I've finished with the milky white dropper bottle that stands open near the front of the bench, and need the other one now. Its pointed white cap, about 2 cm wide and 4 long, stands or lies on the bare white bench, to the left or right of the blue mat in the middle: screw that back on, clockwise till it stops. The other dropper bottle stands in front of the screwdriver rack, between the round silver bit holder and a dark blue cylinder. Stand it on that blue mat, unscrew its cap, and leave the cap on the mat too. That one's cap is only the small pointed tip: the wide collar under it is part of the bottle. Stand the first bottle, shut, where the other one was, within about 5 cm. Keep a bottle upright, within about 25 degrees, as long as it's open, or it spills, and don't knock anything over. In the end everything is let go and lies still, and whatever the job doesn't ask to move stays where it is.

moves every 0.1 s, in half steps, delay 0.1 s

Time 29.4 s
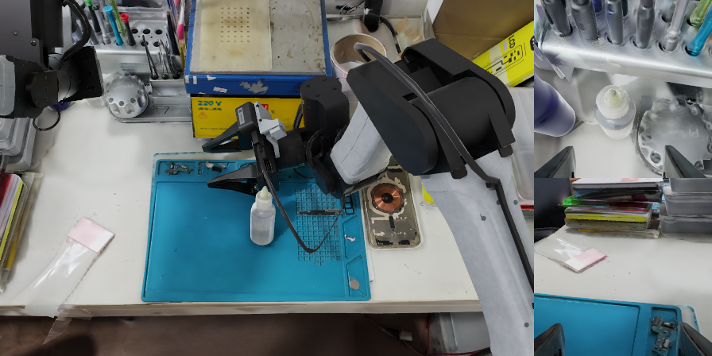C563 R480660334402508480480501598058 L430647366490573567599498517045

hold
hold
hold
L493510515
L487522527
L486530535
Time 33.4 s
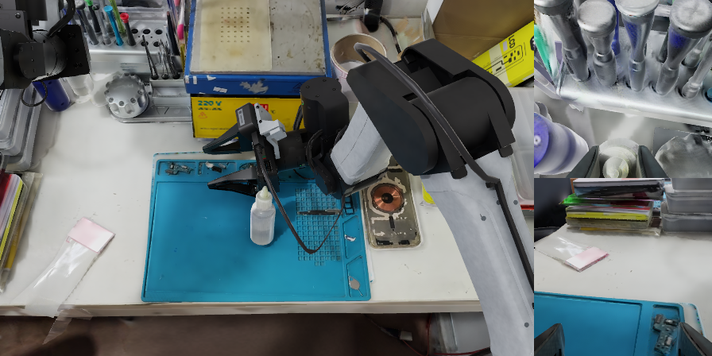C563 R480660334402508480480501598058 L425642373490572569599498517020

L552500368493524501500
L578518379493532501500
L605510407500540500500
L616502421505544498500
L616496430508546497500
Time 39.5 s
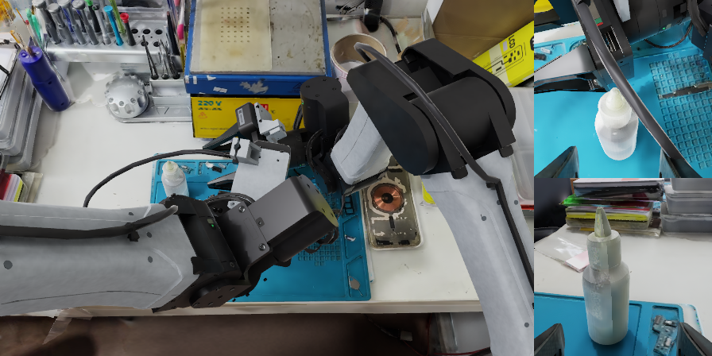C563 R480660334402508480480501598059 L499646311515578561598495482042

L497492507
L498496504
hold
hold
hold
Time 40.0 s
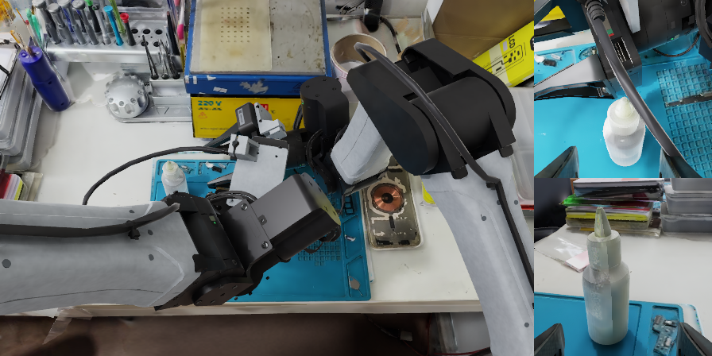C563 R480660334402508480480501598059 L499645312513577563599497484042

hold
L503516508
L506530516
L510542520
L509542524
L511532523
L512518517
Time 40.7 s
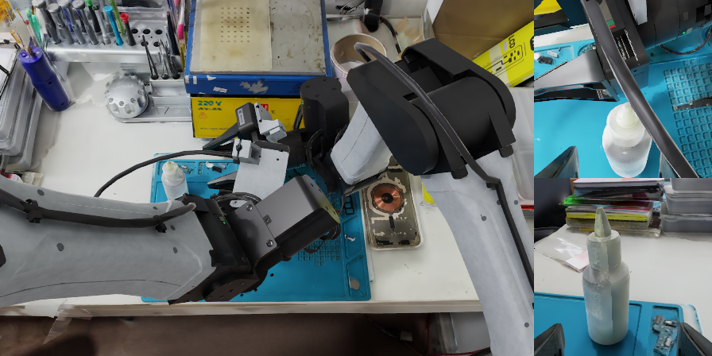C563 R480660334402508480480501598059 L499651314510577563599498485042

L513514515500504496493
L513512515500504496493
L511516514
L509518513
L509520513496506498500
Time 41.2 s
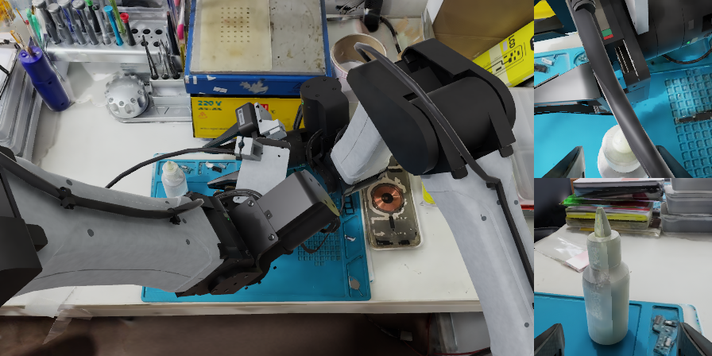C563 R480660334402508480480501598059 L499653317511576564599498486036

L509518513496506498500
L511512510497506497500
L509508504497506497500
L509506500497504497500
L507508499
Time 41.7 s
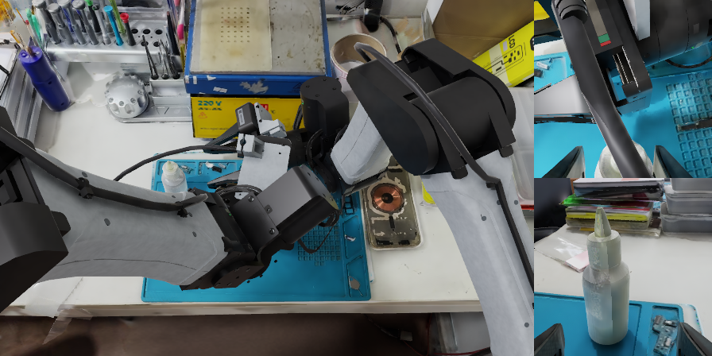C563 R480660334402508480480501598059 L500655319511576564599497486036

L506508501
L506508501
L504506500
L504502500
L503500499
hold
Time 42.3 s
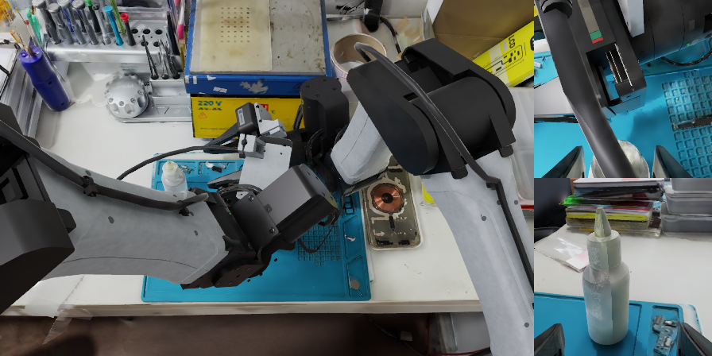C563 R480660334402508480480501598059 L501656319513577563599496485036

hold
hold
hold
L497500501502500501478
L497500501502500501478
L497500501500500500487
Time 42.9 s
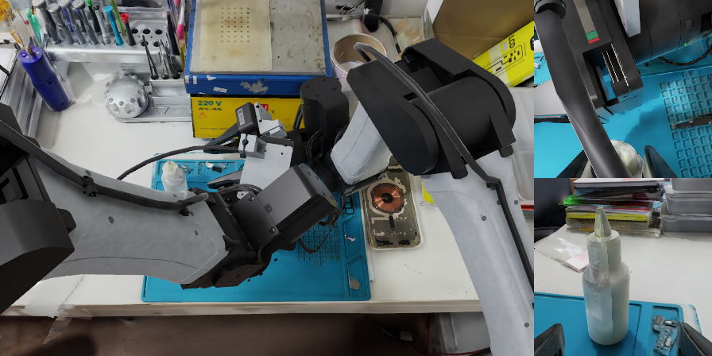C563 R480660334402508480480501598059 L501656319513577562599496484024

L498502499499500502492
L498502499499500502492
L498502499499500502492
L494476480517506501490
L491448458535512501490
L456436453543512498490
L435422464545512494490
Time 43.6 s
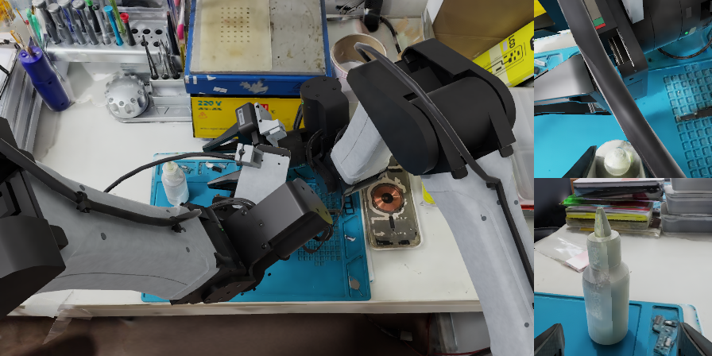C563 R480660334402508480480501598059 L499655315515573566598499480022

L404430498535502490490
L383444519527496488490
L371458526520492490490
L372468525517492492490
L383474530514488493490
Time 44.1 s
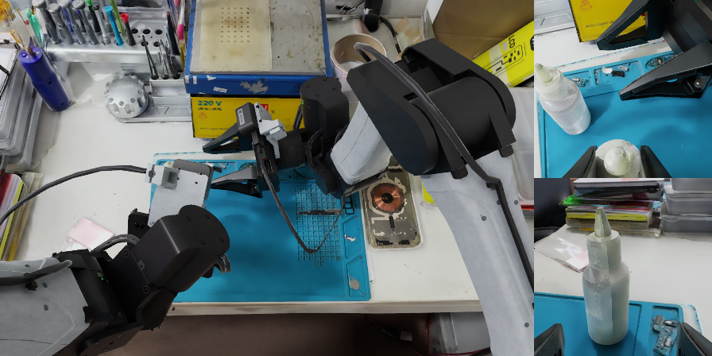C563 R480660334402508480480501598059 L474647313514562577598501481022

L389478539514486493490
L394484557513480495490
L400488568511478494490
L416488587511480494490
L426490598509482495490
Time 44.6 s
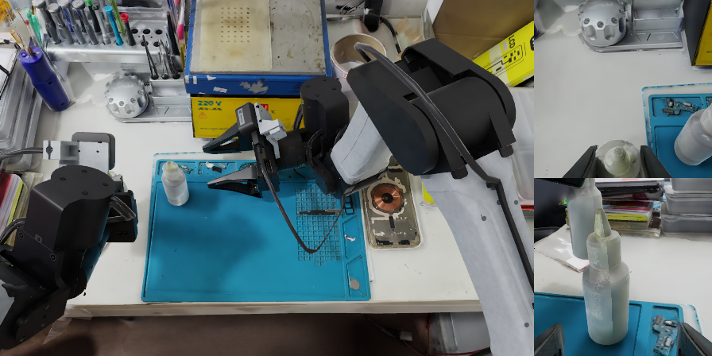C563 R480660334402508480480501598059 L447647323497559581600501503022

L437482616513486495490
L440472629517488492490
L440476629518492495490
L439482626515496496490
L457488626514502498490
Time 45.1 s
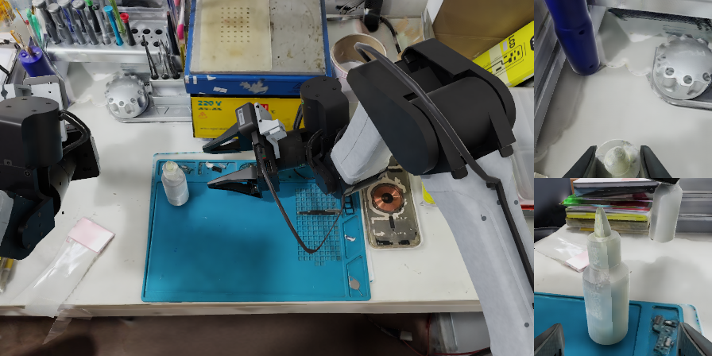C563 R480660334402508480480501598059 L428649344483558579598500520022

L473490626512508497490
L497490620512512499490
L510492612511512501490
L518508590508512502490
L516522569504510500490
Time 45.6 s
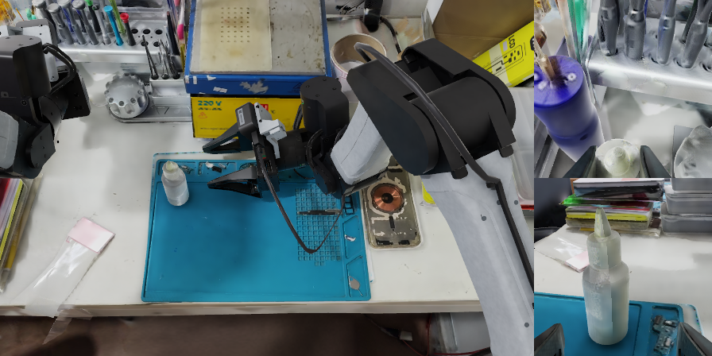C563 R480660334402508480480501598059 L422649368483554583598499520022

L515532538503508499490
L515526520503506499490
L512506512507504499490
L511490514510504498490
L512490512507504499490
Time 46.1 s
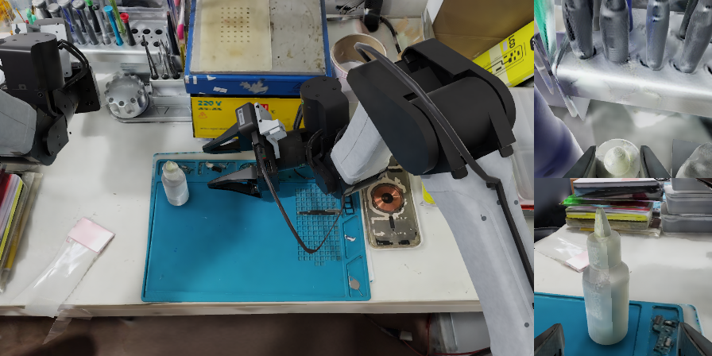C563 R480660334402508480480501598059 L423656373485555582598500518022

L511490510505504498490
L511490510505504498490
L511490510505504498490
L511490510505504498490
L507490508
L504492506
L503496503
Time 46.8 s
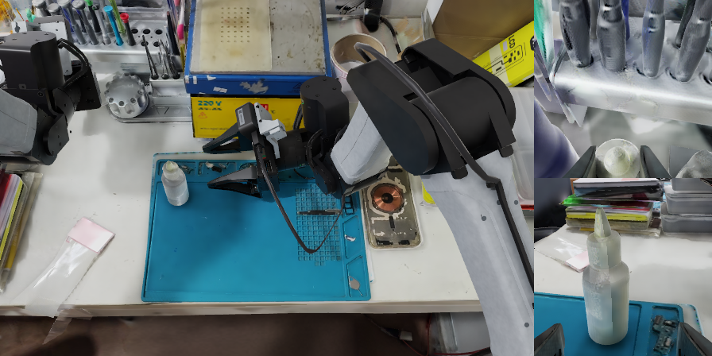C563 R480660334402508480480501598059 L424655374486553583598499517022

hold
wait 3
L500506500
L500512500
L500512500500500500515
L501508498500500500515
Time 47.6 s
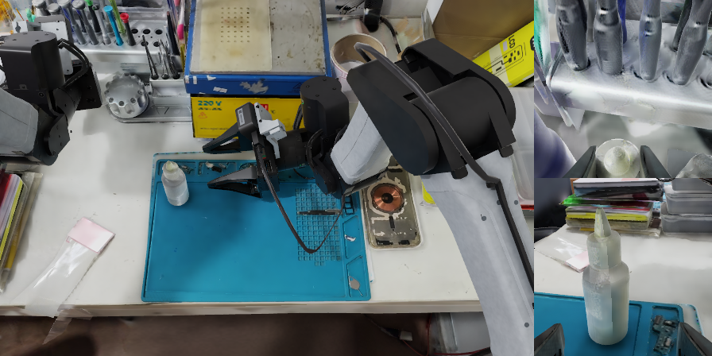C563 R480660334402508480480501598059 L424656375486553584599499517023

L500500500500500500512
hold
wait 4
L505480474496502500500
L508460449493504501500
L517444426486506502500
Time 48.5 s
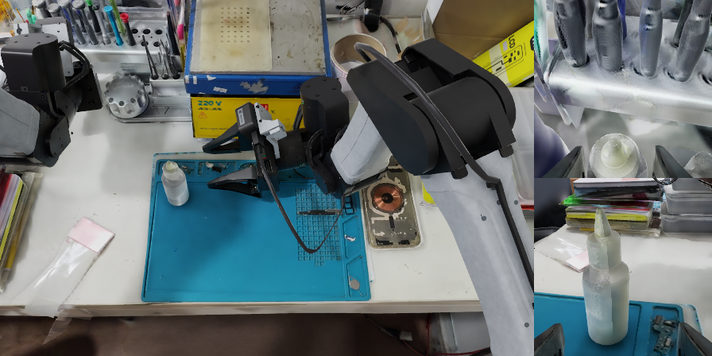C563 R480660334402508480480501598059 L424656374486554583599499517036

L524430421483510503500
L544446419469518505500
L561476407452526509500
R481506493500496500500 L577510395431534510496
R464510488500492500500 L585526387419540513500
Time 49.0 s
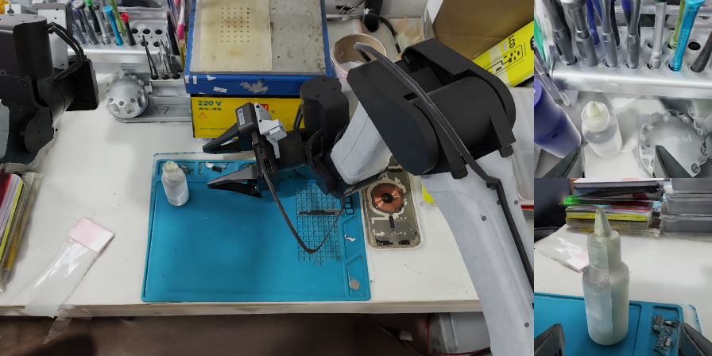C563 R480660334402508480480501598059 L432641362493562578600502506035

R452516484500488500500 L587524388415544516494
R447526480498488499500 L586518381415546518500
R459542479493490497495 L583516373412548519500
R470552479487492494495 L579514367411548521500
R477550483488494492494 L569520371415546522500
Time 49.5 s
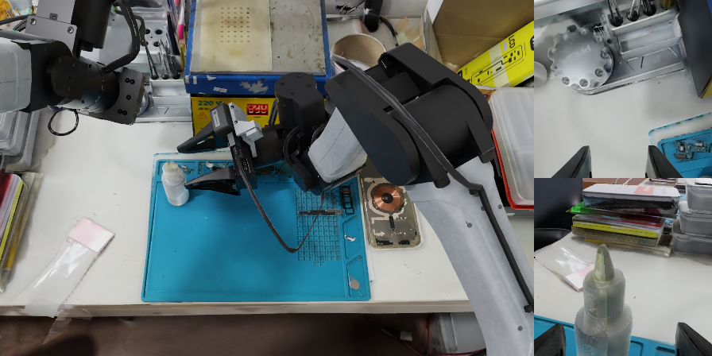C563 R471658332404506473473495596056 L453640349506588547596507474029

R478544485488494492500 L559532368415544522500
R482538487490496493500 L538544381426534523495
R485540489490496493500 L525546399438526520495
R494540489490498493500 L508540420455518517500
R498538490490500493500 L502532439466512511500
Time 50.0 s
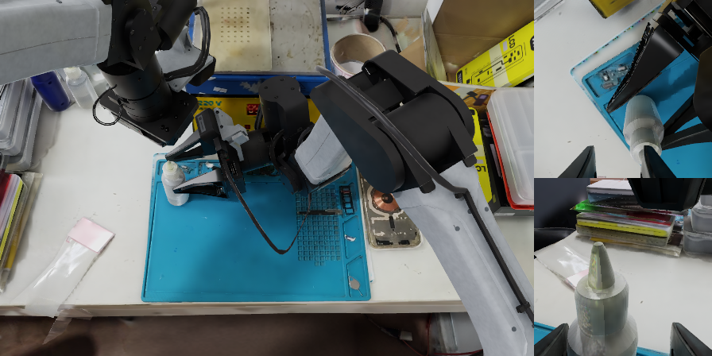C563 R467660331405507470470496595052 L467644335504599510586502449025

R500536491492500494500 L494518455477506507500
R502534492492500494500 L492506470484502506500
R500534491492500494500 L491502476487500505500
R500534491492500494500 L490502478489500504500
R502530492494500495500 L491504476489500506500
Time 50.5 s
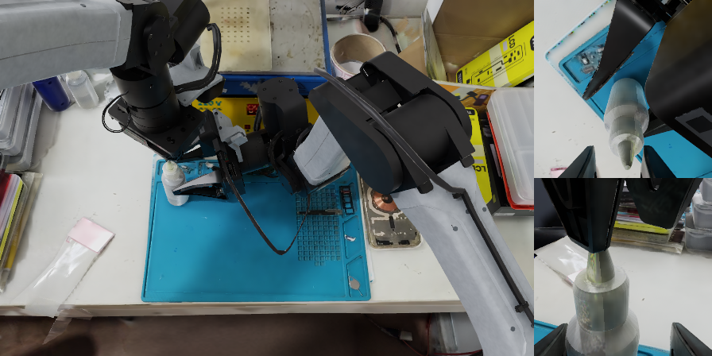C563 R467662330405507470469498595052 L468647332502600503584500446025

R500520496 L489504475489500506500
R499506502 L490504478489500504500
R498498504 L494502484492500503500
R498498504 L497502492
L497500497
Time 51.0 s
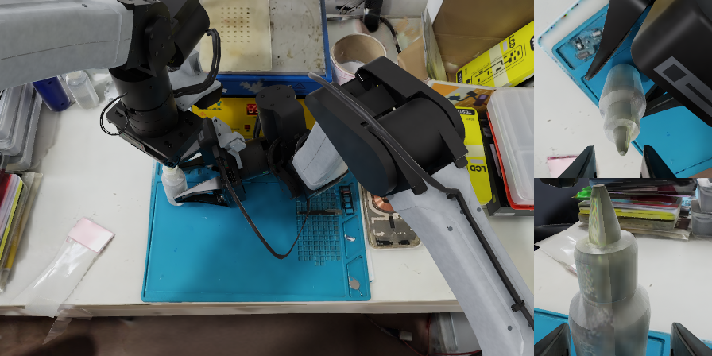C563 R467665329405508469469501595052 L466647329500600498584499445025

hold
hold
L503498503
L503498503
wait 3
R502500496500500500490 L501504503
R503500493500500500490 L501508503
R503500493500500500469 L501514503
